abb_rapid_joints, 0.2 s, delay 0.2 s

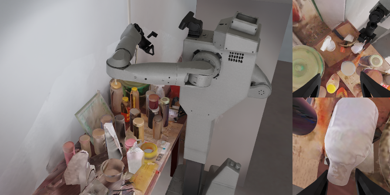R joints 55 -2 2 129 1 -43 16, 188 -151 37, 47 29 -83, 20 -95 -22, 38. L joints 96 27 -88 -104 44 32 71, 414 -139 509, -36 -42 -83, -75 66 0, 56. Camera -231 1540 1373, 31 -77 -56, -93 -37 0
T_ROB_R: MoveAbsJ [55.3,-2.4,1.7,128.6,1.4,-43.1,16.4], vmax, fine, tool0;
T_ROB_R: g_MoveTo 37.9;
T_ROB_L: MoveAbsJ [96.3,27.2,-87.7,-104.4,43.6,31.8,71.2], vmax, fine, tool0;
T_ROB_L: g_MoveTo 55.8;

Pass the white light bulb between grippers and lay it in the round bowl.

T_ROB_R: MoveAbsJ [57.0,-0.8,-0.4,135.4,-4.3,-45.4,16.0], vmax, fine, tool0;
T_ROB_R: g_MoveTo 18.1;
T_ROB_L: g_MoveTo 55.9;
